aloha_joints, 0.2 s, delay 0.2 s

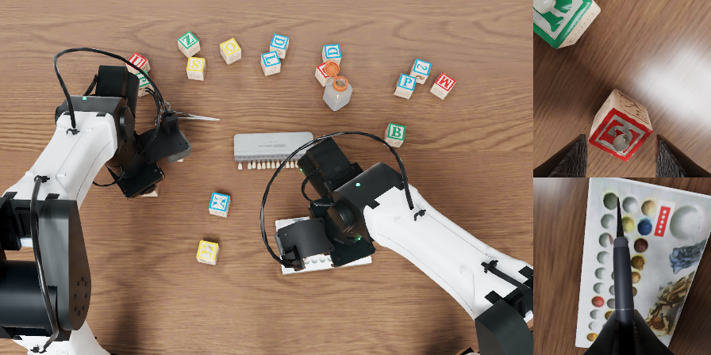R joints 34 94 58 -51 -4 -77, 233 -86 63, 2 8 -100, 94 34 5, 8. L joints -4 109 72 -52 5 54, 345 220 50, 4 -8 -100, -84 -54 1, 40. Camera 21 36 910, 35 -2 -93, -1 -100 2
[-0.067, 1.894, 1.264, -0.902, 0.081, 0.944, 0.40, 0.596, 1.638, 1.011, -0.887, -0.072, -1.339, 0.08]

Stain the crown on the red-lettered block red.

[-0.064, 1.857, 1.295, -0.934, 0.087, 0.947, 0.42, 0.596, 1.638, 1.011, -0.887, -0.072, -1.339, 0.00]
